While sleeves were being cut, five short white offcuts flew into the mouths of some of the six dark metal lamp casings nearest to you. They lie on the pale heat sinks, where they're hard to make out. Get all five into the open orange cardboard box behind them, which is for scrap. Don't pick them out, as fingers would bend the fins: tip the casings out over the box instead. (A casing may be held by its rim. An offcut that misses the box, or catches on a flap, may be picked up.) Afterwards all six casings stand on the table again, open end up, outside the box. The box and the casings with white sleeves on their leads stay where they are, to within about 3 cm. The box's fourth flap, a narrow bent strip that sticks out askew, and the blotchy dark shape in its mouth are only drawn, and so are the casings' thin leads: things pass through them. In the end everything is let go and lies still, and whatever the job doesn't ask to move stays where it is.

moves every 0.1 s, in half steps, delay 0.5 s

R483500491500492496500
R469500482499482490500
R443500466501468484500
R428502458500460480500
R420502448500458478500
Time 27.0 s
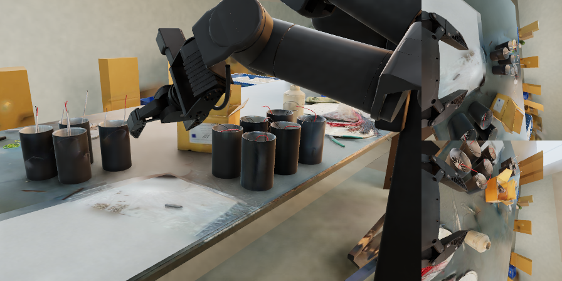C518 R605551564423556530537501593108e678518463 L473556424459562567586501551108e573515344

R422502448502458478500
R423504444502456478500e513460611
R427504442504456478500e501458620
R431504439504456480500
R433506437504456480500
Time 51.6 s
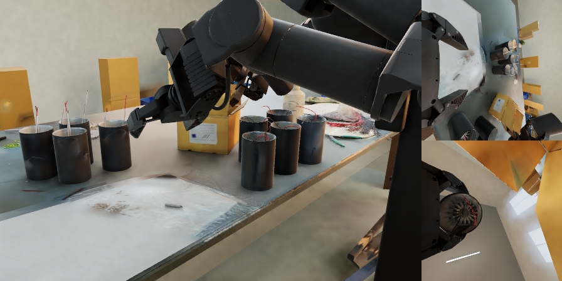C518 R491517553417445489547441434088e604498548 L473556424459562567586501551108e573515344

R500496500
hold
hold
hold
R496504502493502492490
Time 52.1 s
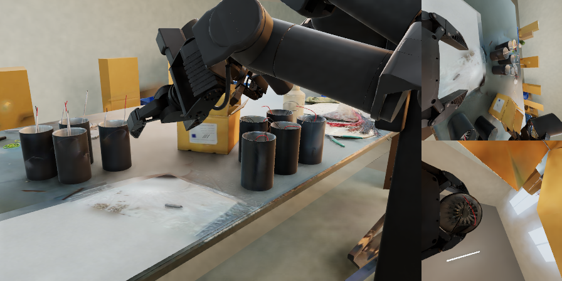C518 R491516552417445489548442434088e604498549 L473556424459562567586501551108e573515344

R494510504489502483490
R492516507480502472490
R493520509475504462490
R496518506475504460490
R500514504475502460490
R508514501473502460490
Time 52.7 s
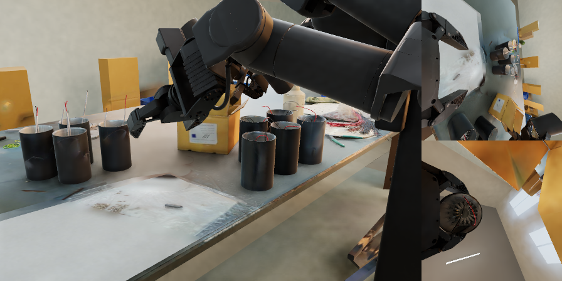C518 R490516553415447491545438435088e605496549 L473556424459562567586501551108e573515344

R514510499475502460490
R532510493475500460490
R547506488475498462490
R571500478477498466490
R588492469479496468490
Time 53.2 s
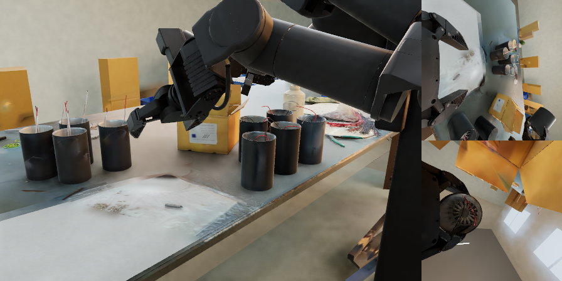C518 R489523555402480504515414451088e616482553 L473556424459562567586501551108e573515344

R591486459482494473490
R589478455484494477490
R577478440484490475490
R567474431484490475490
R537472415484488471490
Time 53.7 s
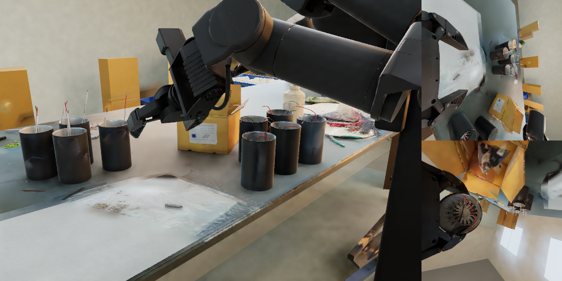C518 R501528551402519503481406472088e635470552 L473556424459562567586501551108e573515344

R512472403482486469490
R491476392484484469490
R483486391483486467490
R482504393483488463490
R484516393485490459490
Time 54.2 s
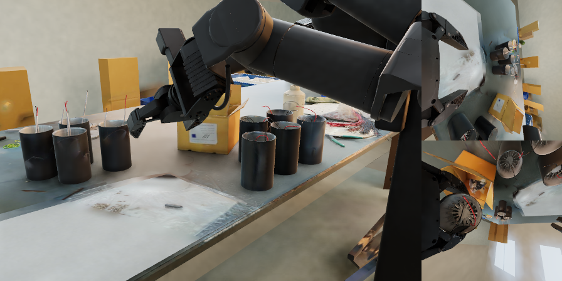C518 R522526535413548490454413486088e659471543 L473556424459562567586501551108e573515344

R485544407487494457490
R487566415487496457490e369460518
R489586433487500459490e373486512
R487590439487502461490
R490594449489504463490
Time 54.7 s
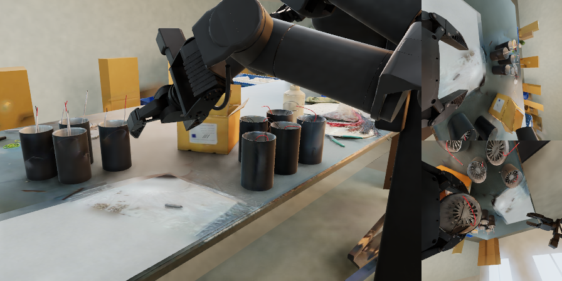C518 R519524512431568474431428495088e646460548 L473556424459562567586501551108e573515344

R490596451489504465490
R492600454489506465490
R493600458491506465490
R495602464493508464490
R498604470493508464490
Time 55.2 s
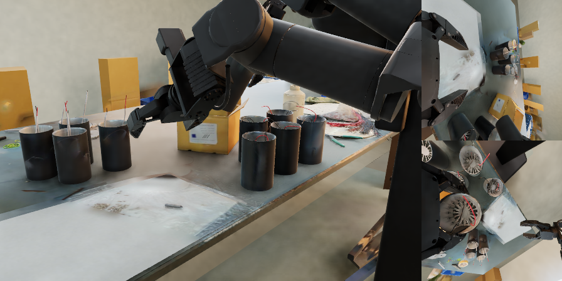C518 R516542494458584466410457502088e614452551 L473556424459562567586501551108e573515344

R502596480494508470490
R505586488494508478490e459568483
R508572493495504486490e477558492
R507562491495500492490
R507542491
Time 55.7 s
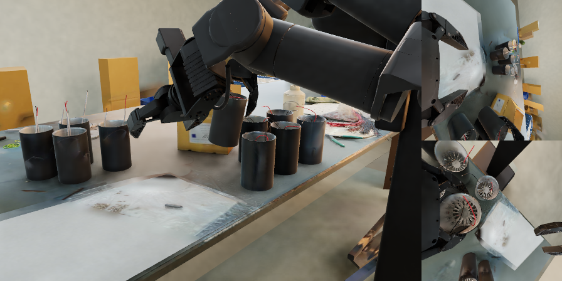C518 R513566485483591462402486511088e589461547 L473556424459562567586501551108e573515344

R509530493
R508518493
R508512493
R508508493
R506504494
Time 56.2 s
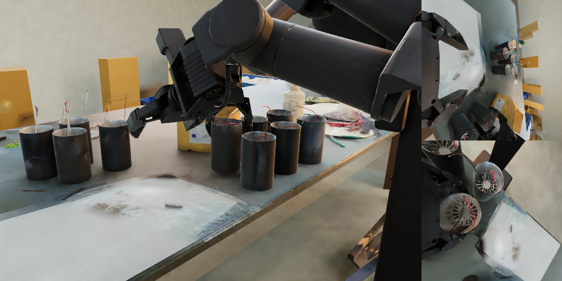C518 R512584484493592460401499515088e579473543 L473556424459562567586501551108e573515344

R506504494
R506502494
R506502494
R506502496
R504502498
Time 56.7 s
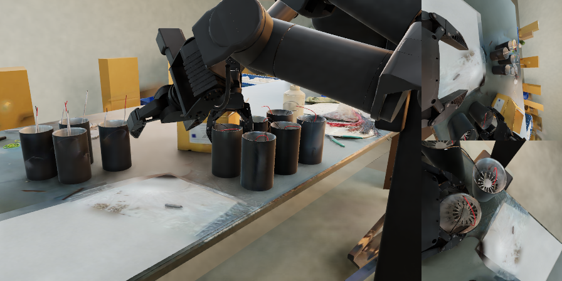C518 R513587484493591460401499515088e579475543 L473556424459562567586501551108e573515344

R504502498
R504502498
R504502500500500500520
R502502500500500500520
R502502500500500500518
R500502502502500500510
hold
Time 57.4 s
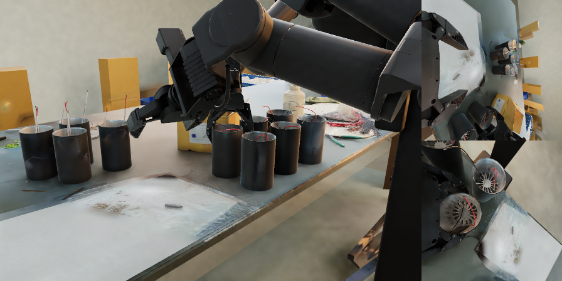C518 R513587484494591460401500515088e579476542 L473556424459562567586501551108e573515344

hold
hold
hold
R500480500
R500460500
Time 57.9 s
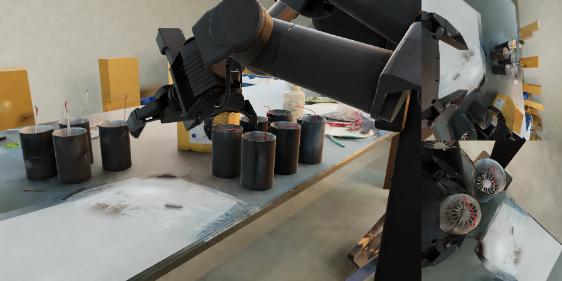C518 R513587483494591460401500515108e579475542 L473556424459562567586501551108e573515344

R498428500
R498410500
R518426478500490502500
R543450456500482502500
R564478441500478500500
R565490437500476500500
R562498445500478500500e498502500
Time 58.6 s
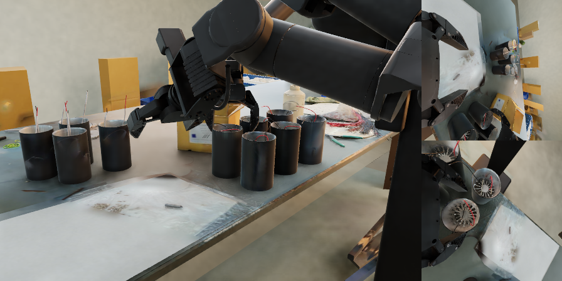C518 R514578483495591460401501515108e580470543 L473556424459562567586501551108e573515344

R553498454500480500500e498504500
R539498465498486500500
R530500474500490500500
R515500487
R504500496
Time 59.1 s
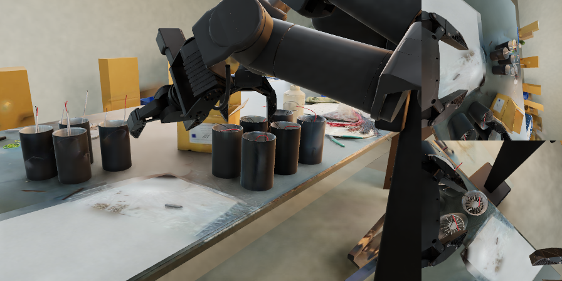C518 R527569471501591460400500499108e582462544 L473556424459562567586501551108e573515344

hold
hold
R498516500
R498532500
R502546500
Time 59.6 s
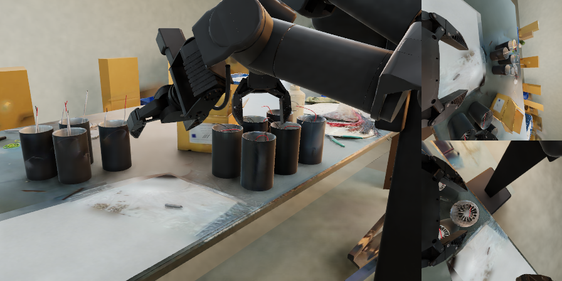C518 R534569464505591460401500489108e581463543 L473556424459562567586501551108e573515344

R502550500
R502548500
R502544498
R502534498e500536500
R502526498e504532502
R500514498
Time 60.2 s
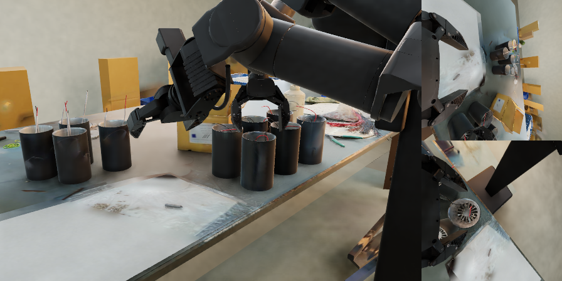C518 R534576464504592460401500489108e580467543 L473556424459562567586501551108e573515344

R500504500
hold
hold
R498500502500500500460
R498500502500500500460
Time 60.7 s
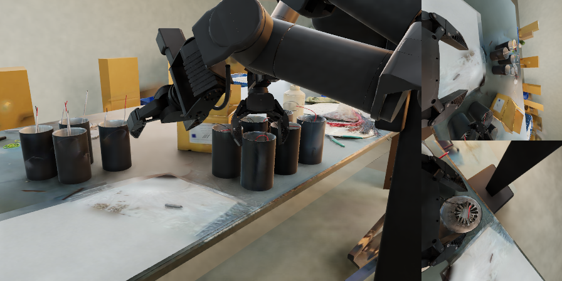C518 R534584464504592460401500489108e578474542 L473556424459562567586501551108e573515344

R498500500500500500460
R500500500498500500460
R500500500500500500460
R500500500500500500460
R500486500
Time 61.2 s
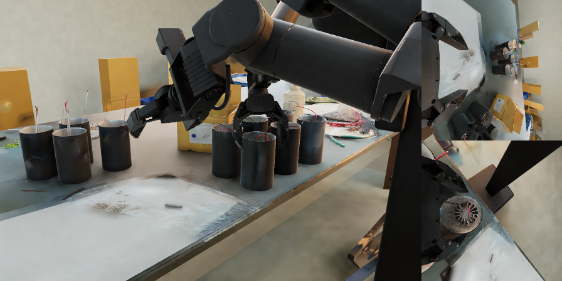C518 R534584464504592460401500489088e579474542 L473556424459562567586501551108e573515344

R502472500
R498446498498500502490
R494430496498498506490
R496408496495496518490
R504394496492494527490
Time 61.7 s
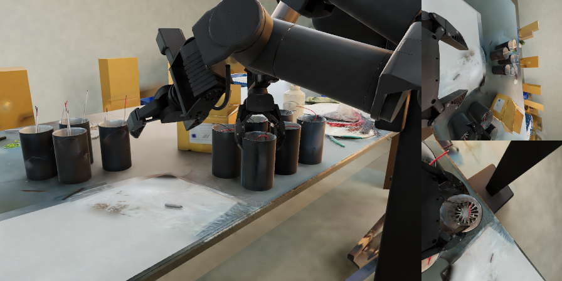C518 R534584465505591460401500489088e579474543 L473556424459562567586501551108e573515344

R510390503490492531490
R515392509493492535490e615460533
R505398532497496540490e633470528
R494402547499498544490
R477420570504502546490
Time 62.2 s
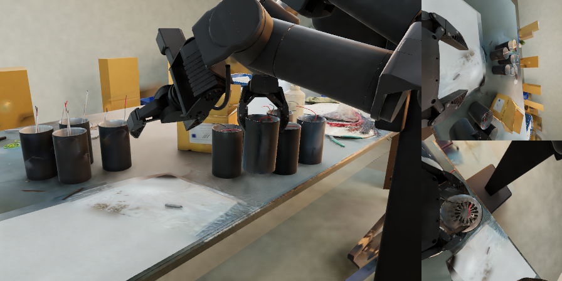C518 R536567464497590457401491488088e590465547 L473556424459562567586501551108e573515344

R470436579506504546490
R467446587506508546490
R465450589508510548490
R467452593510512547490
R471452595510514545490
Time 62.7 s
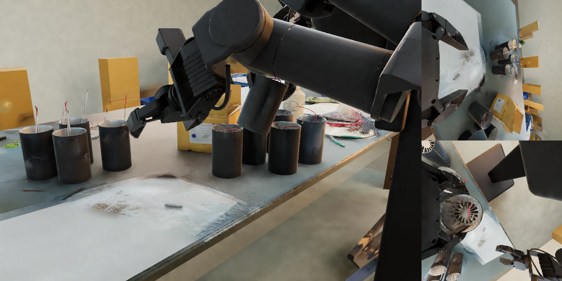C518 R536545472472585455409461483088e617458552 L473556424459562567586501551108e573515344

R476452598509516543490
R478454600509516543490
R482466604509518541490
R486478605509522537490
R480490604509522533490
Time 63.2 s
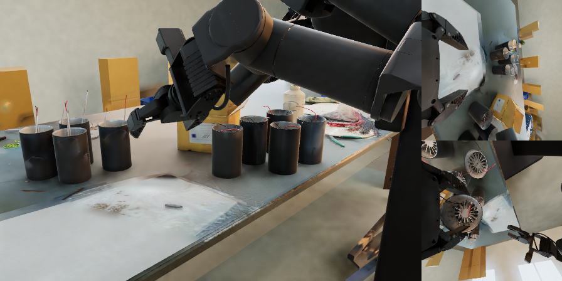C518 R528532494437568464432428484088e647466548 L473556424459562567586501551108e573515344

R472494603511522531490
R455500596510520527490
R443502585510516525490
R429502572512512523490
R423502564512510521490
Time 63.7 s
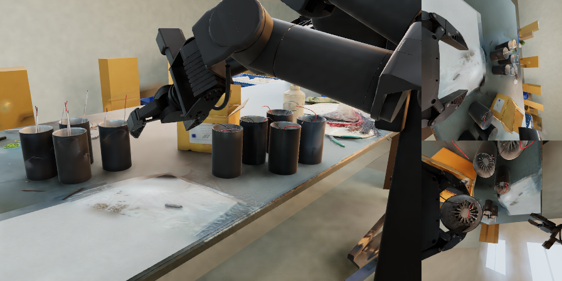C518 R522523522410540484462409484088e660474542 L473556424459562567586501551108e573515344

R414496555514508527490
R410488549517506533490
R426486534521504536490
R445484520523502540490
R468484507525498542490
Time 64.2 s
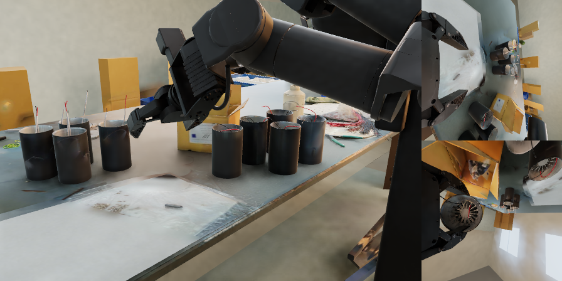C518 R509524543402521500479404481088e649473548 L473556424459562567586501551108e573515344

R482484501525496542490
R492486497525496542490
R498486496527496542490
R503486492527494540490
R507484491527494540490
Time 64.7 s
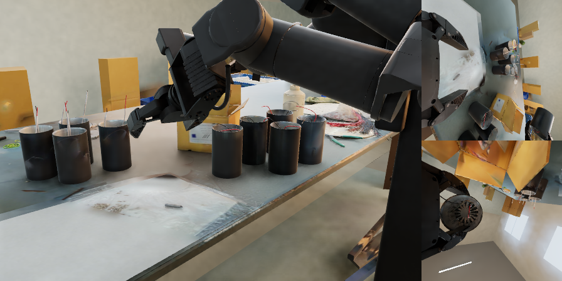C518 R492521554401489506509407465088e624478554 L473556424459562567586501551108e573515344

R508486493523496532490
R504490496518498525490
R502490498509498513490
R498492500502500506490e502512496
R500490500e506506500
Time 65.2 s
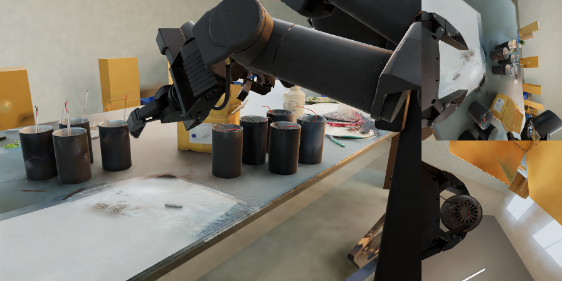C518 R492518552414450492546430445088e610493551 L473556424459562567586501551108e573515344

R502490504
R500490502
R500490500
R500490500
R500492500
